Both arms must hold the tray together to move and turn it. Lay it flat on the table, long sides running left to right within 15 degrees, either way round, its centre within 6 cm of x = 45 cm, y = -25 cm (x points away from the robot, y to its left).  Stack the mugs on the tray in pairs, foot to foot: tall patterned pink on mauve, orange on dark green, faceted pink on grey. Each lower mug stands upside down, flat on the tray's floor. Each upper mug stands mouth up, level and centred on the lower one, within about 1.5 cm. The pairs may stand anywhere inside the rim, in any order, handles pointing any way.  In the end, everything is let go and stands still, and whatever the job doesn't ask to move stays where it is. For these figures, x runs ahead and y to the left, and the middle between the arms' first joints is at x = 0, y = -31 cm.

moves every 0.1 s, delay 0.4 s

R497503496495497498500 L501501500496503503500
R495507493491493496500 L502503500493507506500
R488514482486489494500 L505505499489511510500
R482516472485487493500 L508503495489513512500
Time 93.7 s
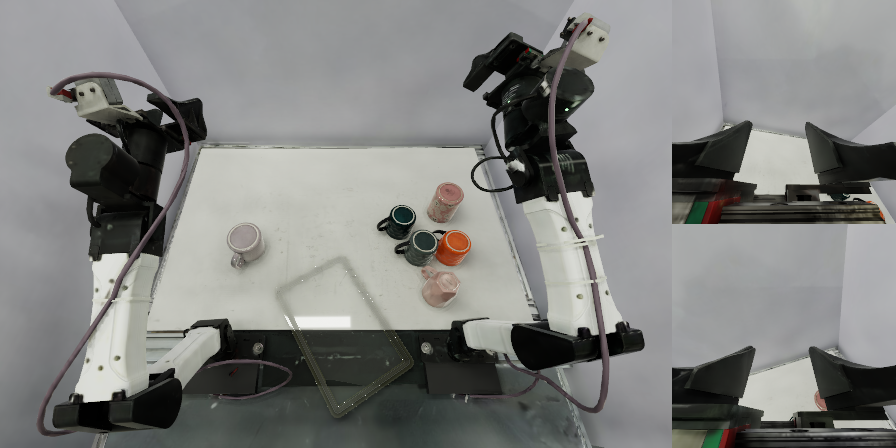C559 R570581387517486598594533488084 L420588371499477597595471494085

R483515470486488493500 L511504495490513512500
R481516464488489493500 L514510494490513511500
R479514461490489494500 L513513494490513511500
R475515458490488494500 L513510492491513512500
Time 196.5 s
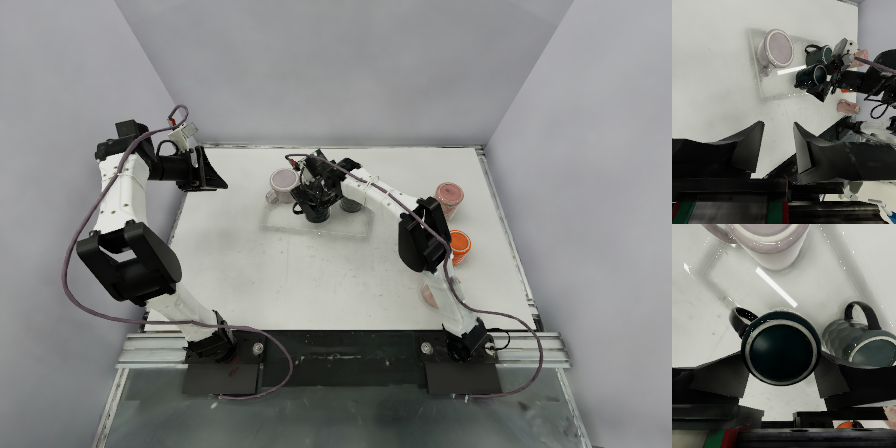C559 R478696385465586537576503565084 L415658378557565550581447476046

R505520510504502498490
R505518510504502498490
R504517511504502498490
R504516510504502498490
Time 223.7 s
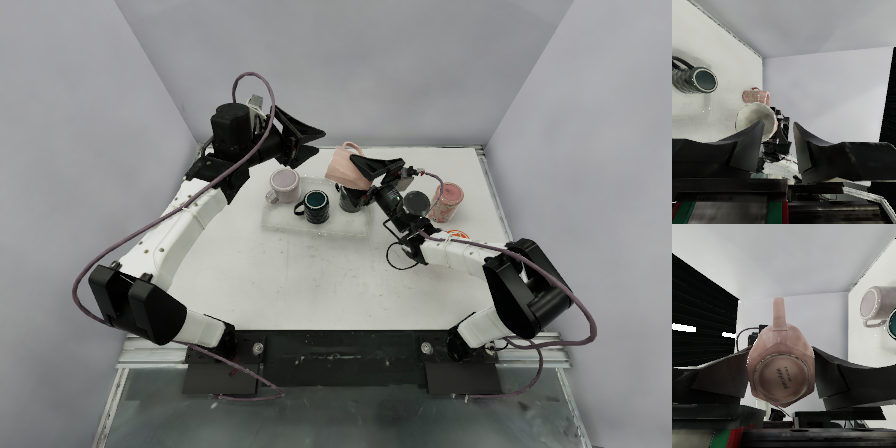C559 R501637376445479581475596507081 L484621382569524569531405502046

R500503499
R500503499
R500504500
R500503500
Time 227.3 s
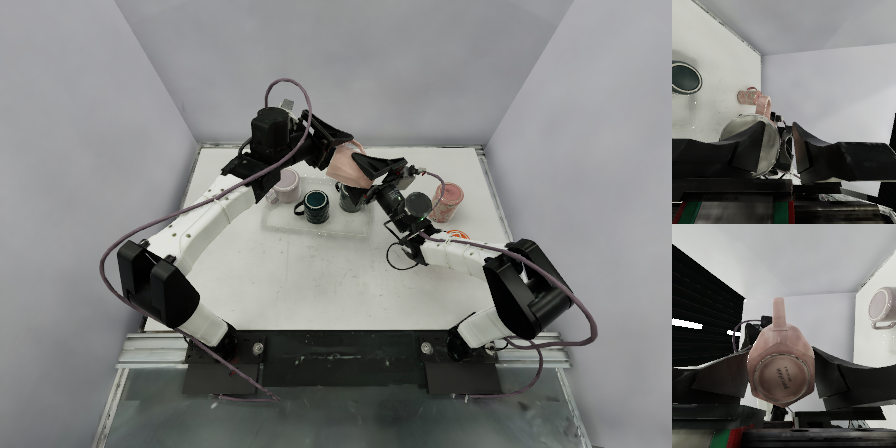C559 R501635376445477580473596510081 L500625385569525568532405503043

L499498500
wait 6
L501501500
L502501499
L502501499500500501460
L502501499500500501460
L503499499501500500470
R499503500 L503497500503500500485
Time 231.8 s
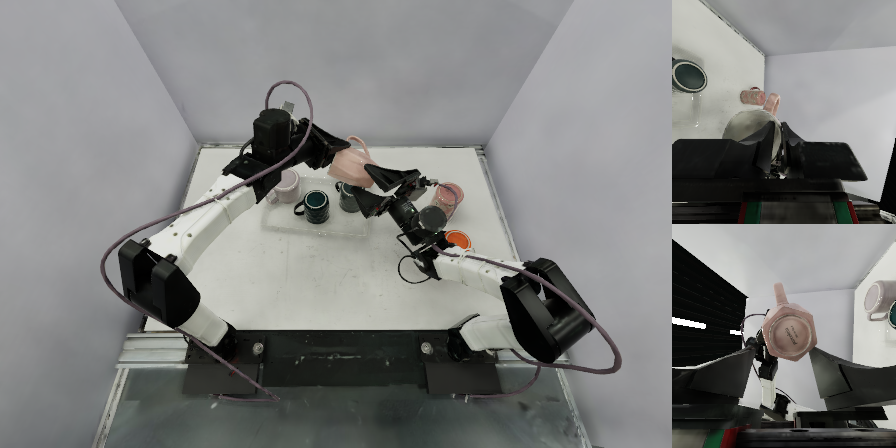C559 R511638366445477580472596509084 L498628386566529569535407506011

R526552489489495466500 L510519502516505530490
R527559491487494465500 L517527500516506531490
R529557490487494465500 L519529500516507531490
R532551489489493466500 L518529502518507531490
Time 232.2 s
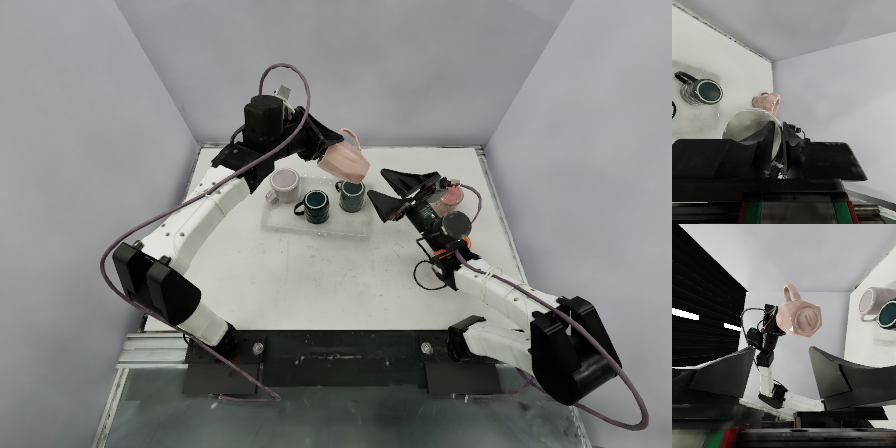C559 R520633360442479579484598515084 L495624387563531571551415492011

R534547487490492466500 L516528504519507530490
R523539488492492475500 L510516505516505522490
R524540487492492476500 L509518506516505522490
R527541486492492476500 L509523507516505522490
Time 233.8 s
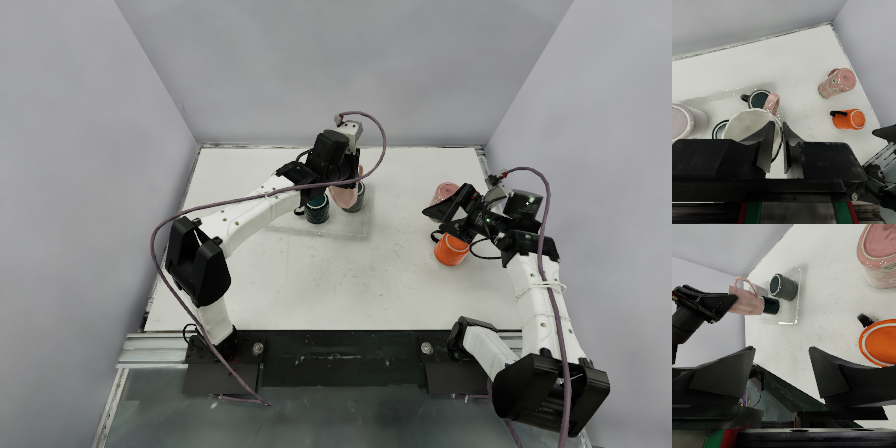C559 R557662353448549570568573500084 L507659387546553571588483455011

R539534487492495473500 L501500504507502506490
R541536487492495471500 L501499503506501505490
R538537486492495470500 L501499502506501505490
R534536487492495472500 L501500502505501505490
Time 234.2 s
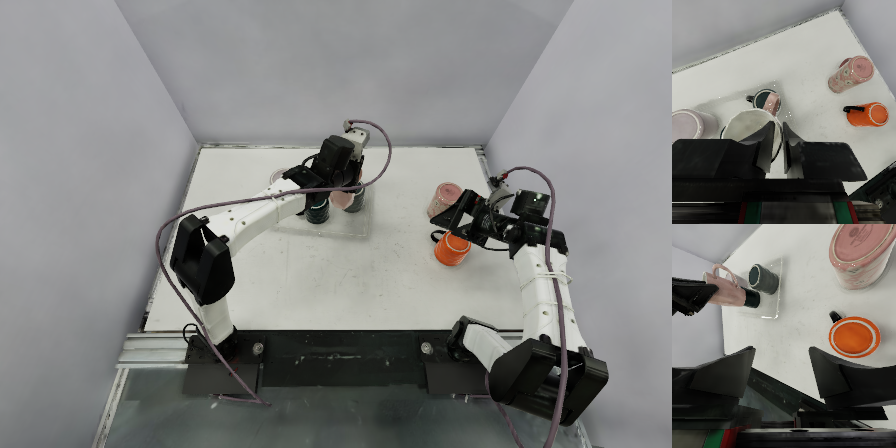C559 R565668351456560567581559501084 L507662388544554572587493452011

R527531489492496478500 L501501502504501503490
R521532489492496481500
R516534488491497483500 L499501501
R513535488491497484500
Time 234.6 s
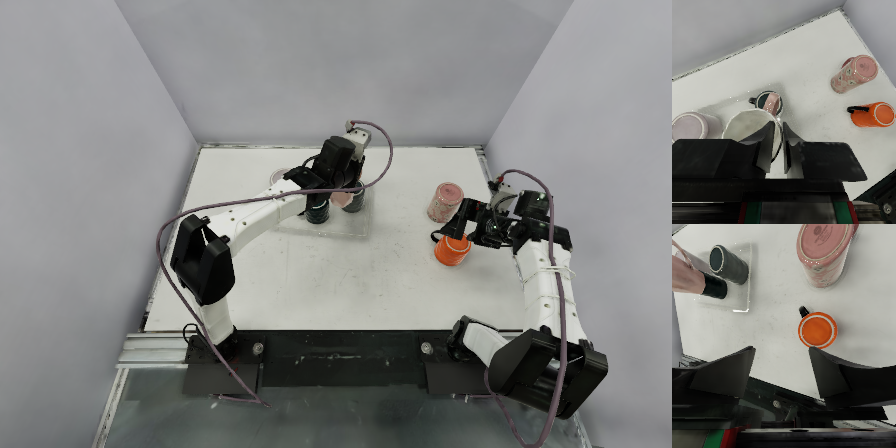C559 R576674349471572564594535503084 L508662388543552574587498451011

R510532491492497486500
R509526494494498487500
R508524496496498488500
R507524496496498489500
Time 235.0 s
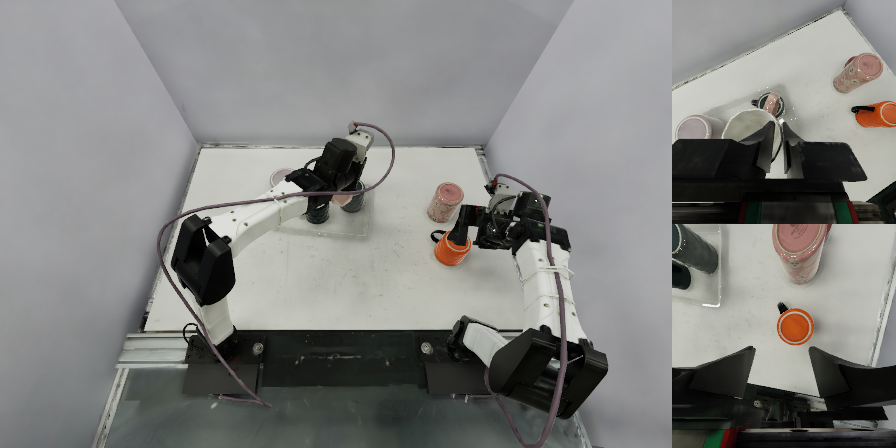C559 R581679347483578560598519503084 L508662388542551575587501450011

R506524495496498490500
R506522495496498490500
R505518496497499492500
R504516496497499494500
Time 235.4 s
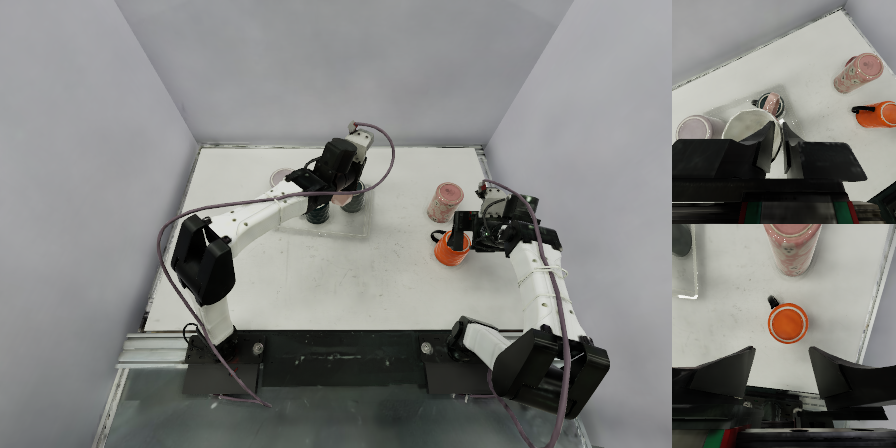C559 R582684347490581557600509505084 L508662388542551575587501450011

R503513496497500496500
R502513496497499498500
R501513495497499499500
R501513495497499499500
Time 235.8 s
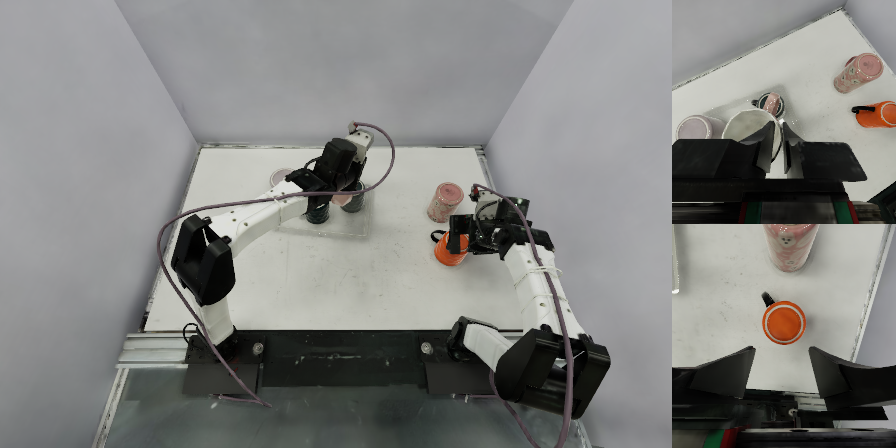C559 R583686347495582556600502506084 L508662388542551575587501450011

R501512495497499499500
R501508497
R501504499
hold
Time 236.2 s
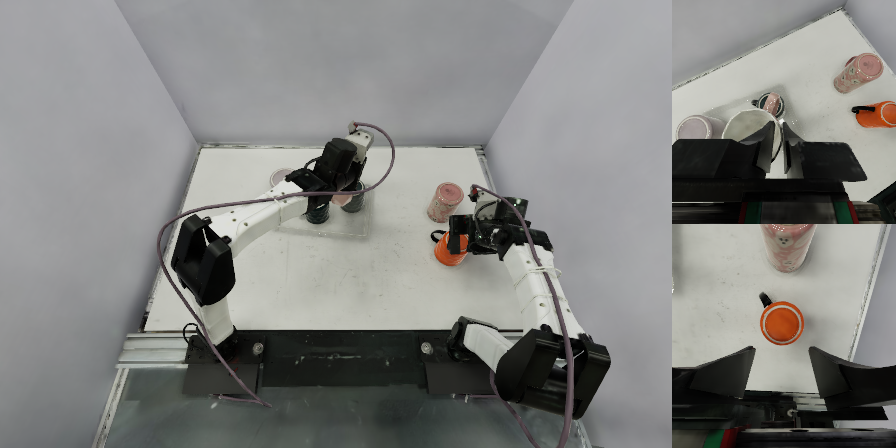C559 R584687346496583556600501506084 L508662388542551575587501450011

hold
hold
hold
hold
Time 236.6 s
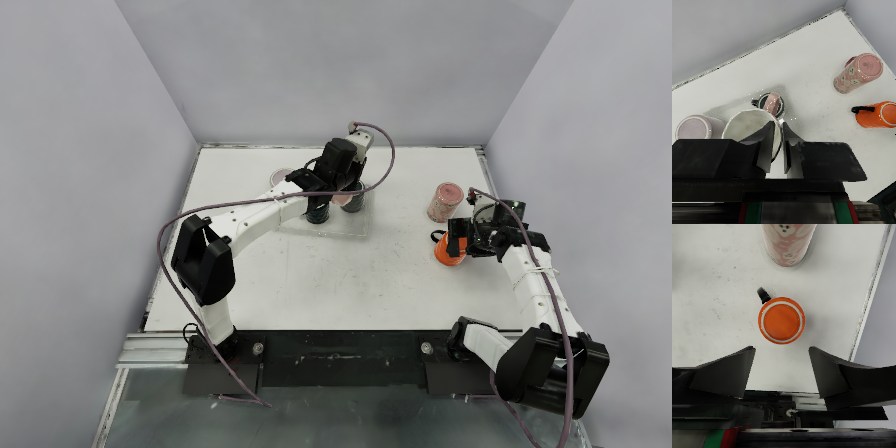C559 R584689346497583555600500507084 L508662388542551575587501450011

hold
R500510500 L503500505
R500520501 L505500509
R500530501 L511500518501500501490
R500534503 L516498525
R501529506 L520494531503500501490
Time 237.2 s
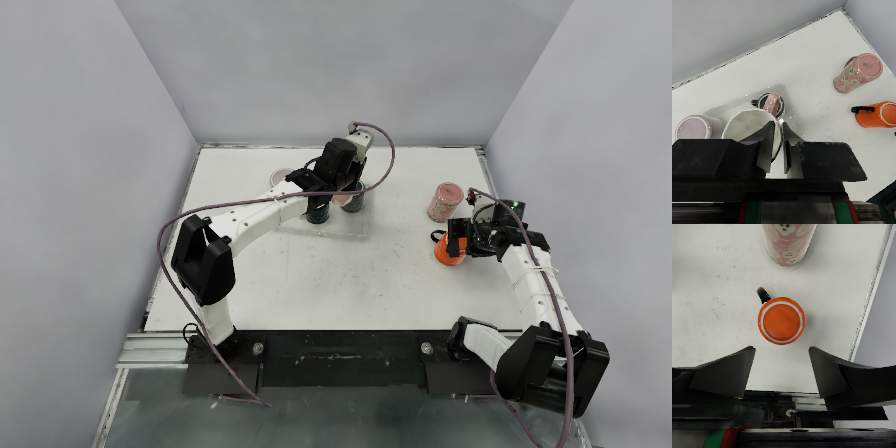C559 R584689346497584555600500507084 L508662388543551575587500450011

R502522509504501499500 L519492533504500501490
R502511511505501499500 L512492526504500501490
R502506511505500499500 L508495524505500502490
R501504509504500499500 L505497521505500503490
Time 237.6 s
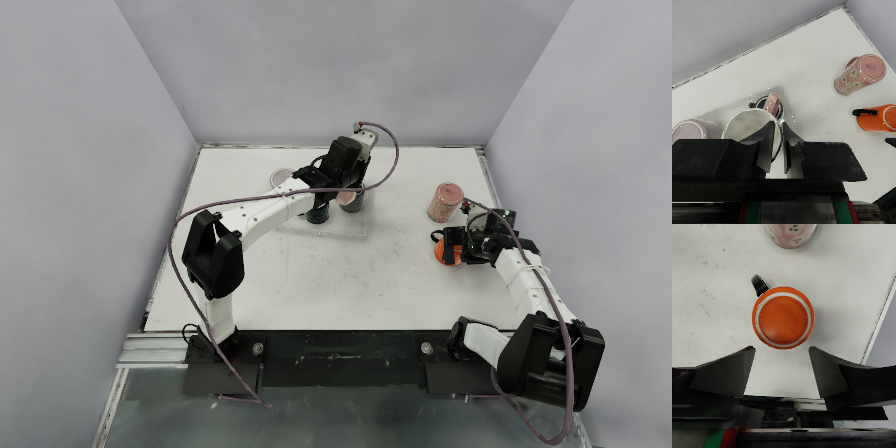C559 R583701343496586551600501507084 L512665393543552574587500450011

R500505506503500500500 L506495521505500503490
R500505507 L505497519505500502490
R499504508 L502498515504499502490
R499502510 L500498512504499502490
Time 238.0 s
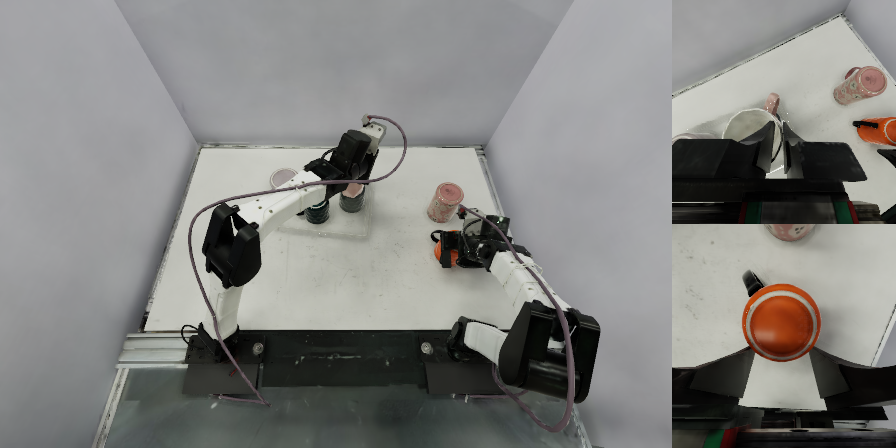C559 R584705345496585553600500507084 L517666400543551575586501450011

R499500509 L500495512505499501490
R498498511 L499495511505499501490
R498497512 L499497511505499500490
R498496514 L499499510504499501490
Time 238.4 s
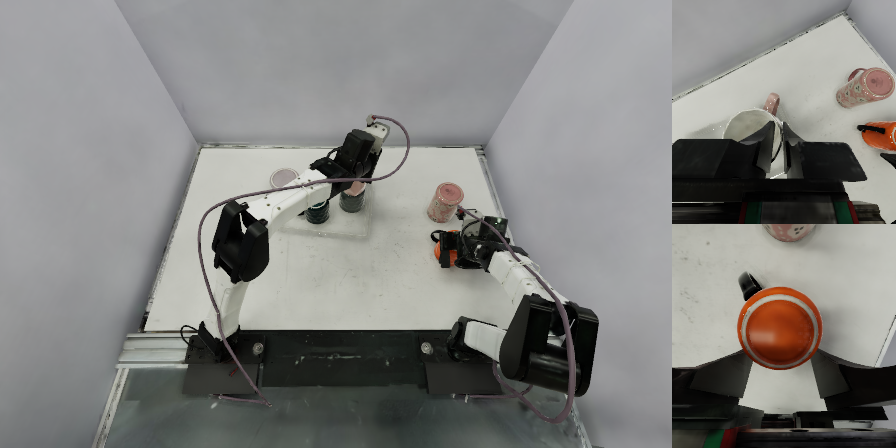C559 R584708346496585553600500507084 L519668402542551575586503449011

R499494514 L498499510504499501490
R500491513504502500500 L497500509503499501490
R501489513504502500500 L497500509503499501490
R501488513504502500500 L497500508503499501490
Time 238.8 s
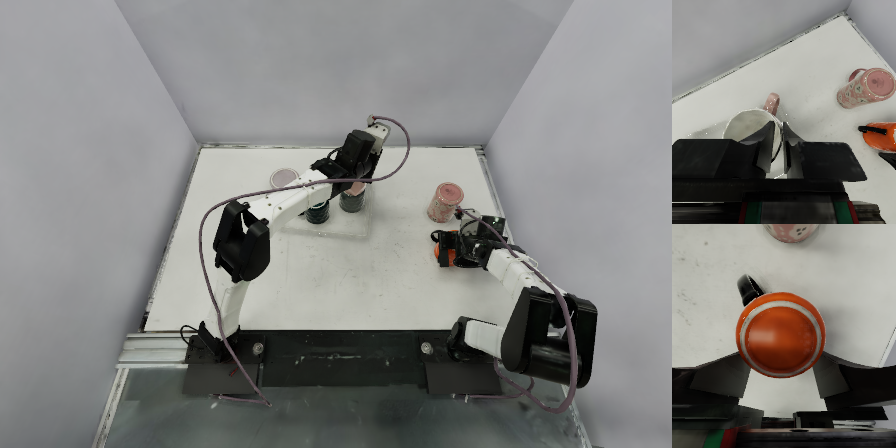C559 R584710347496586552600500508084 L519668403543550575586503449011

R500489512504502500500 L497499508503499501490
R500489512504502500500 L498500507503499501490
R500490511504501501500 L498500505
R501492508503501501500 L498500503
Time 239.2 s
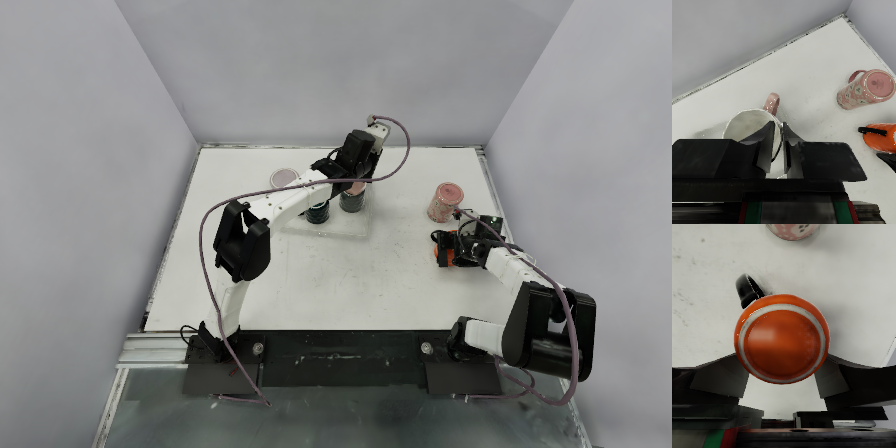C559 R584710347496586551600500508084 L519668403543549576586503449011

R500496504
hold
hold
hold
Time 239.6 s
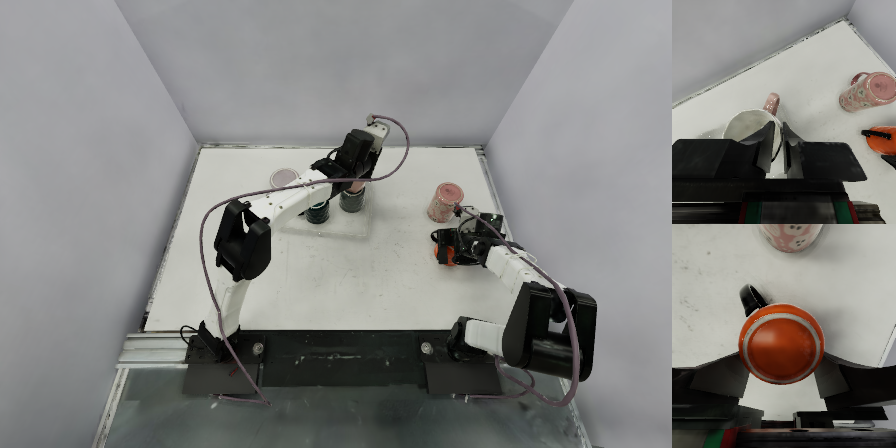C559 R584708350497584554600499507084 L519668405542548577586505450011

hold
hold
hold
hold
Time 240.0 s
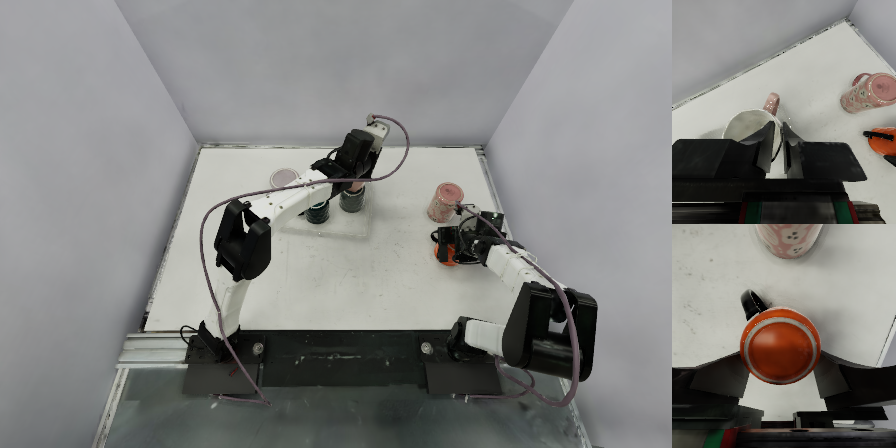C559 R584707350497584554600500506084 L518668405542548577586505450011

hold
hold
L500502499
L500503499
L500505499
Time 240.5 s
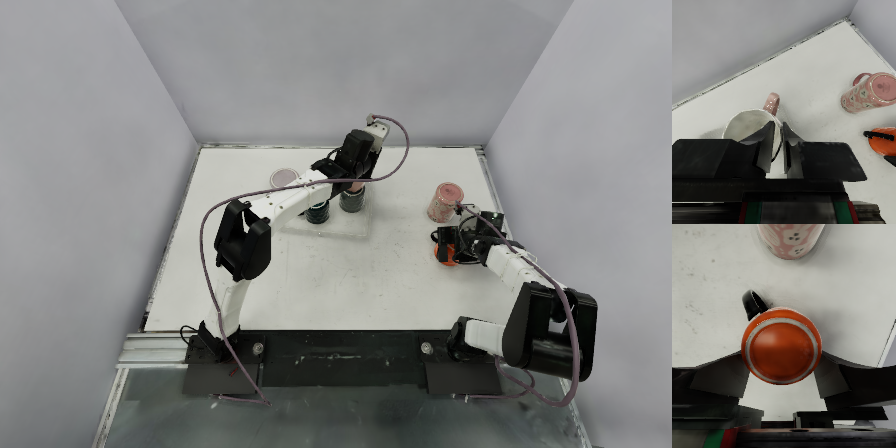C559 R583707350496584555600500507084 L519668405542547577586505450011

L500507499
L499508498
L499510497
L499510497497500502490
L498510496497500502490
R500500499500500500480 L498510495496500502525
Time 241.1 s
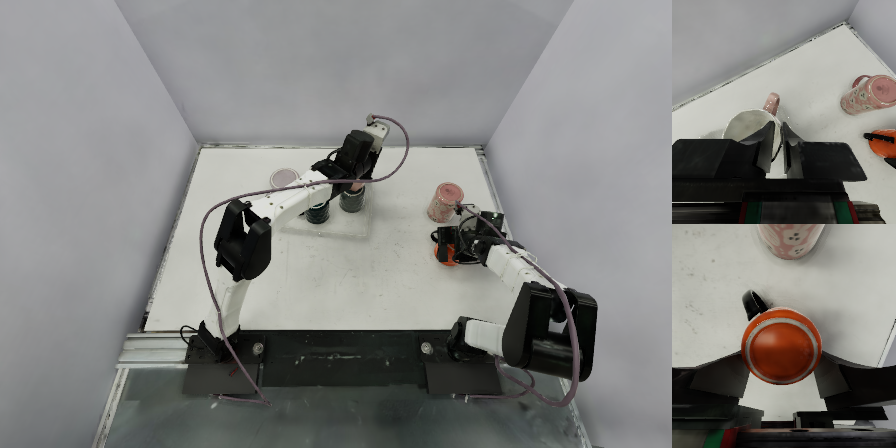C559 R583707350496584555600500507084 L519668406542545578587505450011

R500500499500500500480 L498510495496500502525
R500500499500500500483 L498510495496500502523
R500500499500500500483 L498512494496501503500
R500500499500500500483 L498512494496501503500
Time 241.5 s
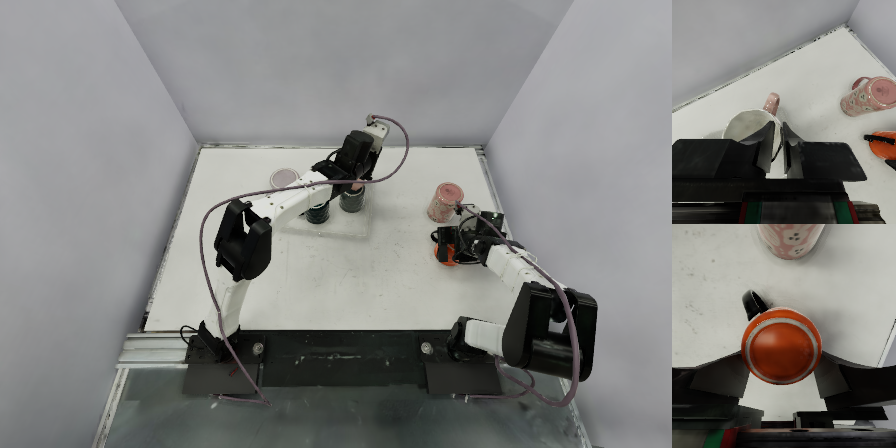C559 R583707350496584555600500507083 L519668406542545579587505450012

L498511495496501503500
L498511495496500502500
L498510495496500502500
L499509496497501502500
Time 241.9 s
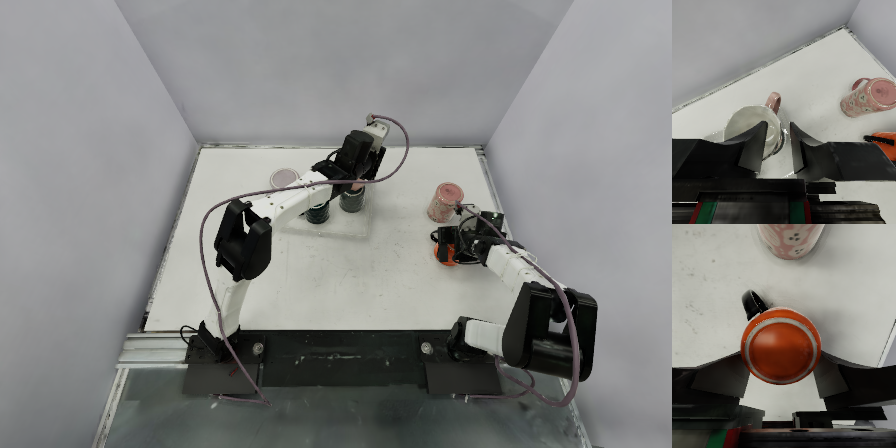C559 R583707350496584555600500507083 L519668406542544579587505451035

L499507497
L500505498
L501503499
hold
hold
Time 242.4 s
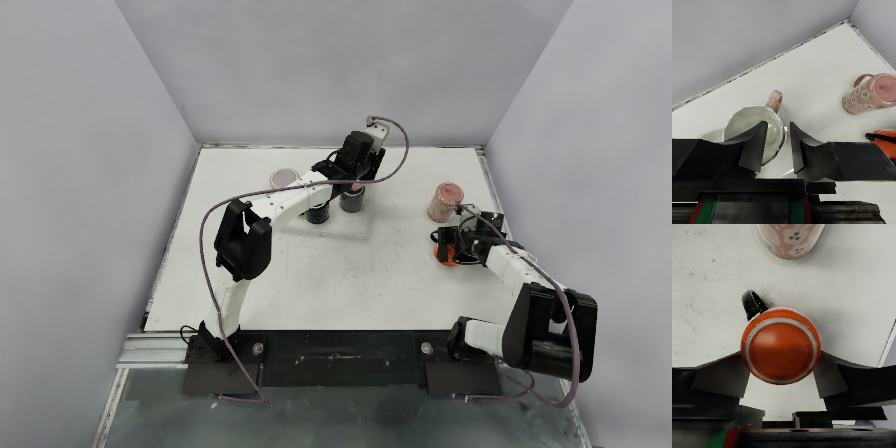C559 R583707350496584555600500507083 L518670405541547578587506450035

hold
L501499501
L501499501
L501499501
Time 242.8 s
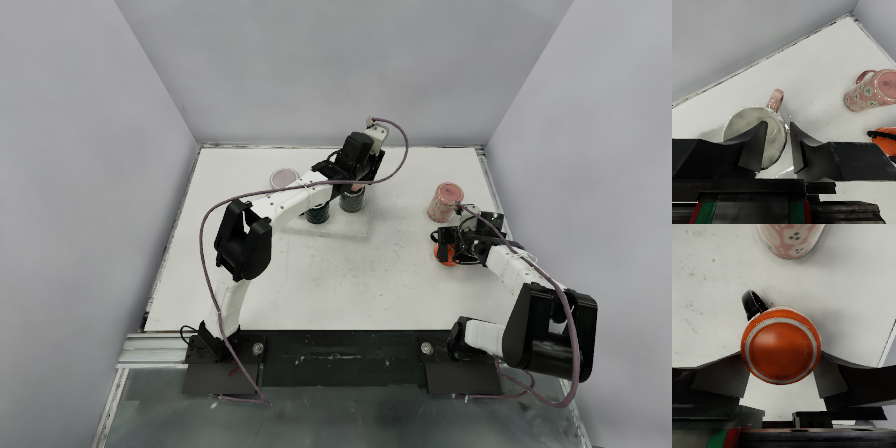C559 R583707350496584555600500507083 L518671405541549577587506450035

L501498501
L501497502
L501497502
R500498500 L500494500
R500496500 L499490498
R500493500 L497484495
R500491501 L495478492
R500488502 L493472490
R501487504 L491467488
R502486507 L491464487
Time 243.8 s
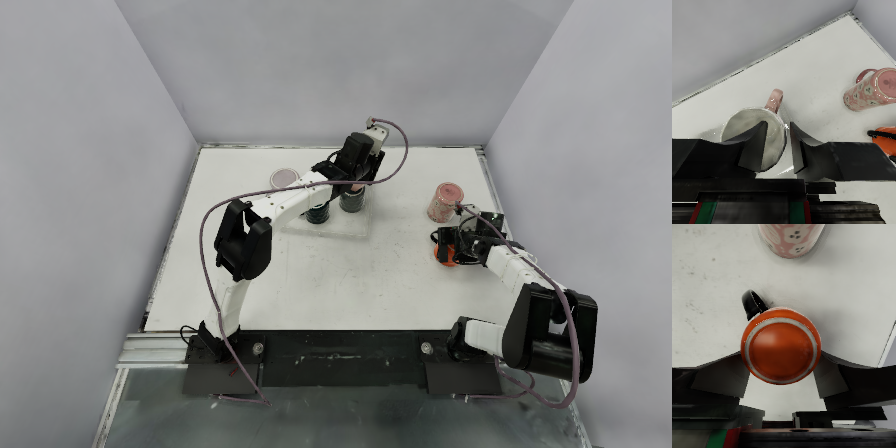C559 R583707350496584554600501507083 L518671405541549577586506450035

R502485509 L492463488
R503484511503500499490 L493467489
R503483512503500499490 L494471490
R504483513504500498490 L494473491
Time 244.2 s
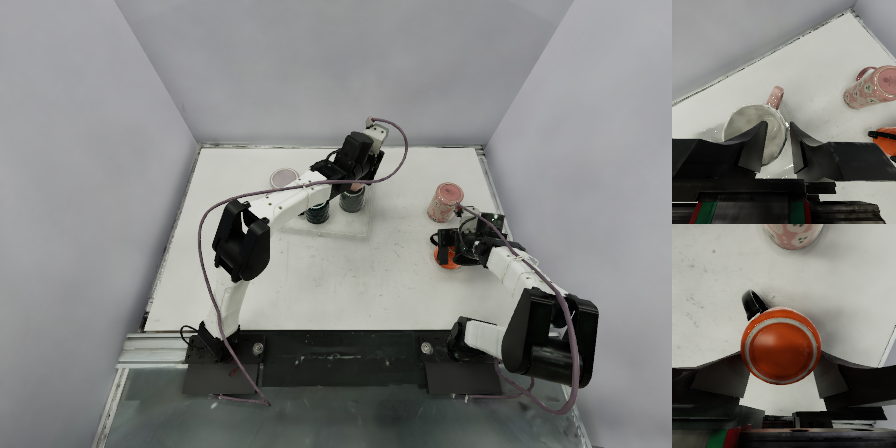C559 R583707347495585552600501507083 L517669403541550577586506450035

R503482514505500498490 L495471492
R504482514505500498490 L495467492503499498500
R505483514505501498490 L496468493503499497500
R505483515505501498490 L497469494503499497500
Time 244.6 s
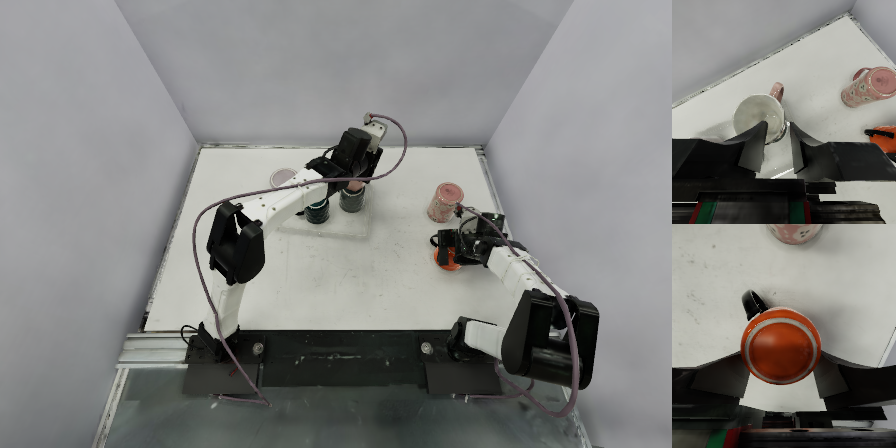C559 R582706346495586551600502507083 L515666402540550576586506450035

R505484515505500498490 L497470496504500496500
R505485515505500498490 L498470496504500496500
R505484515505500498490 L498470497504500496500
R504486514505500498490 L499471496504500497500
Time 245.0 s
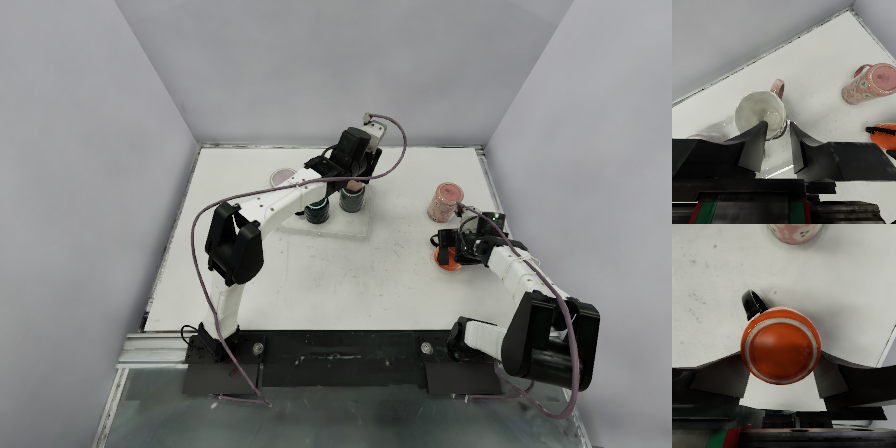C559 R582706346495586550600502507083 L514665401540552576586507450035

R503492509503500499490 L499474497503499497500
R502498503 L499480499503499497500
L500489501
L501496502
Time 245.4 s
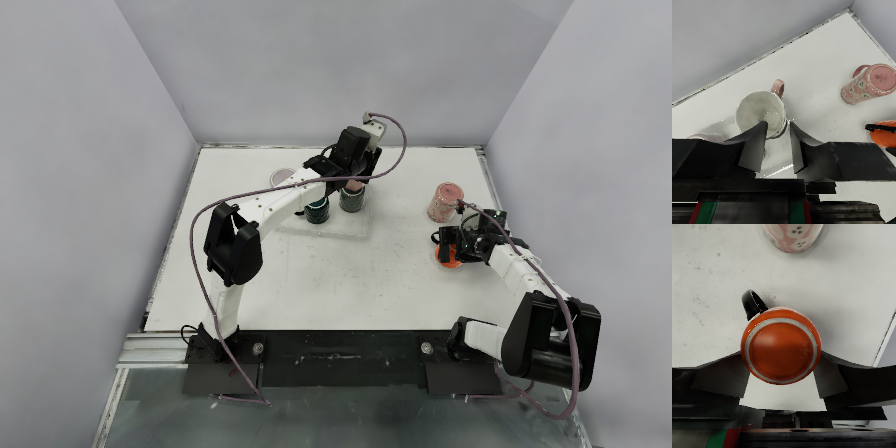C559 R583703349496585553600501507083 L514663400541551576586506450035

L501499502
L501500502
L501500502
L501500502
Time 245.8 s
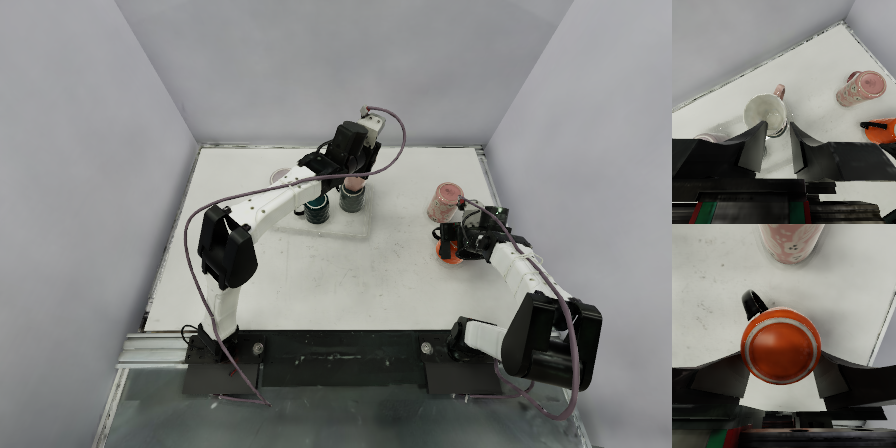C559 R583702350496584554600501507083 L513658399542548577586506450035

L501500502
L502501502
L502502501
L502503501
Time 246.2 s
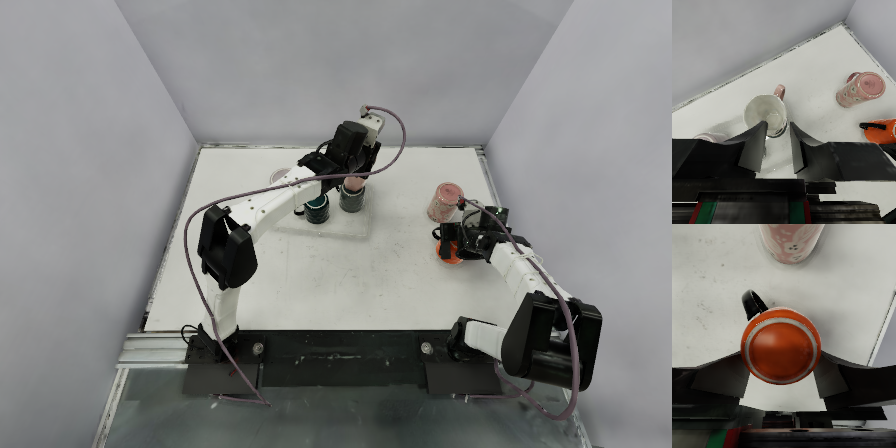C559 R583702350496584554600501507083 L513657400541548577587505450035

L502503501
L502503501
R500494501 L501501500498500495500
R500488500 L501499498496500490500
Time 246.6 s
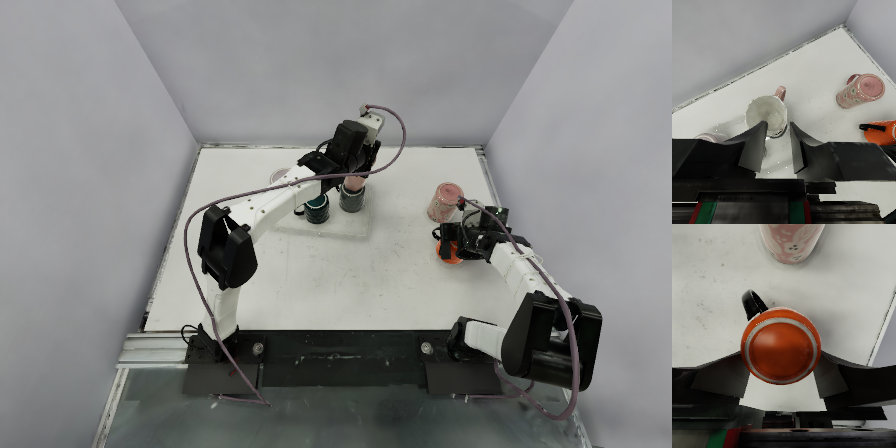C559 R583702350496584554600500507083 L513657400541547578587505451035

R500477500 L498497494493499483500
R500468499 L495497490491500478500
R497468497500501504490 L489496484490499475500
R495473495499501509490 L486488482491499472500
R486482493498501517490 L486483478492499470500
R479488492496501524490 L488483475493500469500
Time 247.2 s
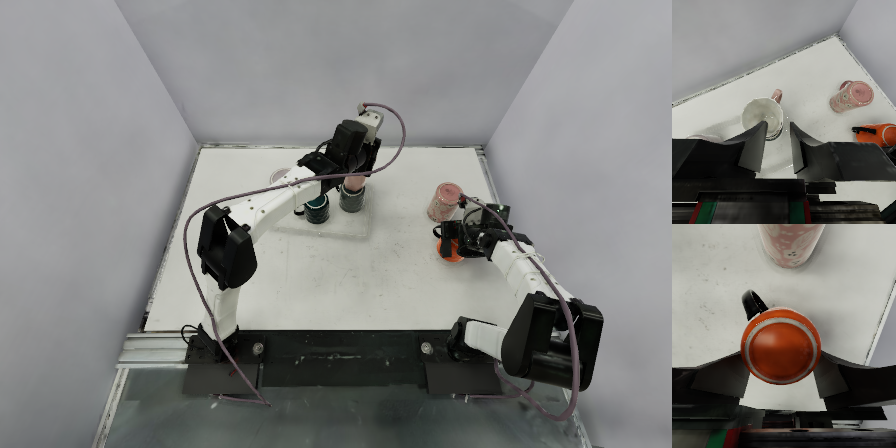C559 R584698351496584555600500507083 L515657399545546577587494452035

R467489495496500529490 L488487473492500470500
R457487499496500532490 L487491472492500470500
R449485501497500534490 L487494471492500470506
R444483502497500535490 L486496470492501470506
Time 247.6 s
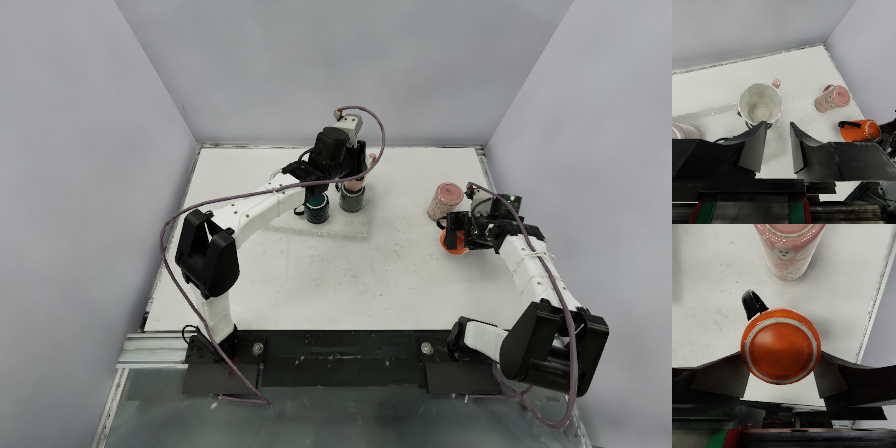C559 R583690352490582557600507507083 L510656394552541575585469458035

R455486501497500528490 L491494479495501477500
R451484503497499527490 L492493480495501478500
R450482506498500527490 L492493480495501478500
R455482507499500524490 L490499479495501482500
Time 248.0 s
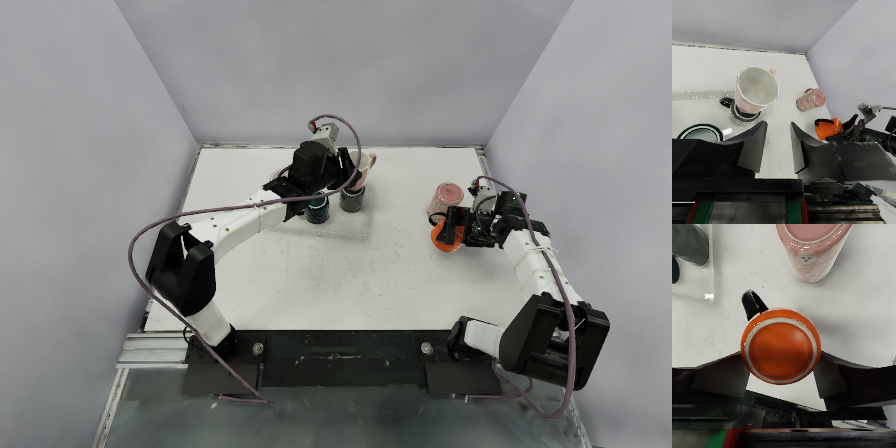C559 R574688353471578556595531505083 L505657385559532574575444464040

R451480508499500526490 L488501479494501481505
R450481508499500527490 L489499479495501480505
R453483506498499526490 L489501480495501482500
R450484505497499527490 L489502480495501481500
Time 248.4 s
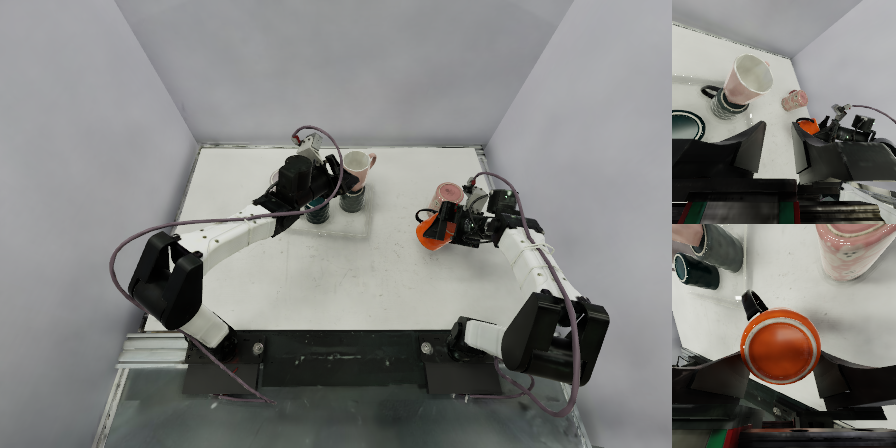C559 R562685355457572554587549505083 L503656380564524573563429469040

R449486503496499528490 L490499481495501479500
R453489501495499526490 L490500482495501481500
R451486501496498527490 L490501483495501480500
R451483504496498528490 L491499483495501479500
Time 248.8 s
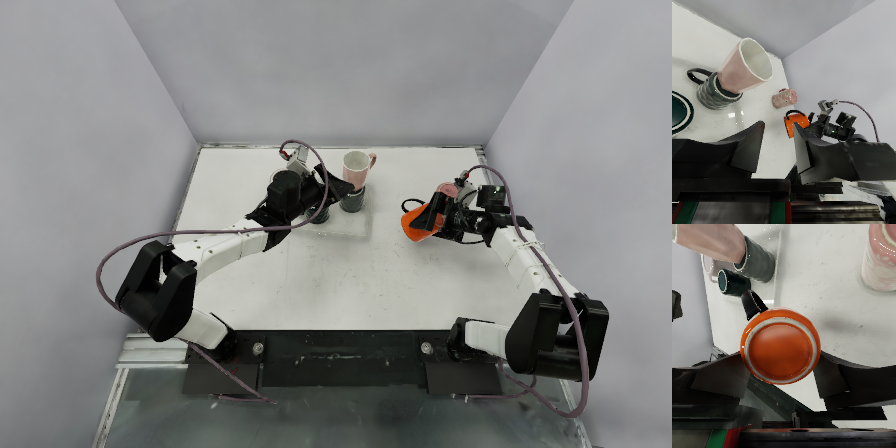C559 R552680359445562556577564506083 L500657375566517573551418473044

R458484503497498525490 L491499485496501482500
R456482503497497527490 L492499486495501480500
R458480503497498527490 L493497487495501479500
R464482502498498524490 L493500489495501482500
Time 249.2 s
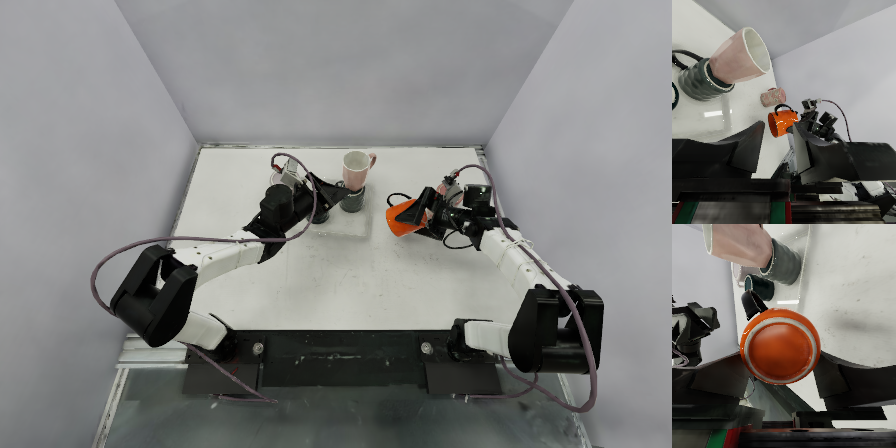C559 R539677361434551555563578503083 L498658371567509573535409479044

R467481501499497523490 L494505492494501485500
R472481501500497522490 L496508495494500487500
R474482501500497521490 L497511495494500489500
R478485498500497518490 L497514495495500493500
